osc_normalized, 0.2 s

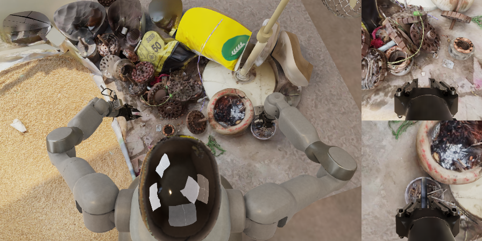R 441 -407 151, 1 -10 -99, 99 11 0, 17. L 502 252 54, 21 -53 -82, -93 -38 1, 28. Camera -4 -2 1552, 31 2 -95, 5 -100 0

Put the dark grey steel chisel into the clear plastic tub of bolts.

[0.006, -0.030, -0.001, -0.003, 0.000, -0.024, 1.00, 0.000, 0.000, 0.000, 0.000, 0.000, 0.000, 0.44]
